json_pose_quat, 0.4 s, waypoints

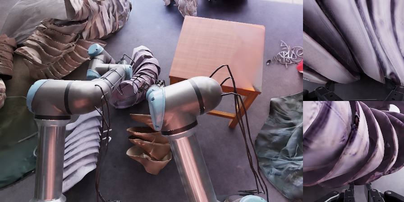R 679 12 66, 59 -1 -80, 61 -66 45, 22. L 768 181 39, -6 -37 -93, -99 15 0, 88. Camera 5 -4 1206, 47 3 -88, -6 -100 -7
{"right": {"position": [0.679, 0.012, 0.066], "rotation": [0.132, 0.865, 0.393, 0.283], "gripper": 0.022}, "left": {"position": [0.768, 0.181, 0.039], "rotation": [0.146, 0.640, -0.744, 0.124], "gripper": 0.088}}

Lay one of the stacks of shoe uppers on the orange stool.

{"right": {"position": [0.680, 0.017, 0.066], "rotation": [0.129, 0.864, 0.395, 0.285]}, "left": {"position": [0.766, 0.173, 0.039], "rotation": [0.149, 0.637, -0.746, 0.124]}}
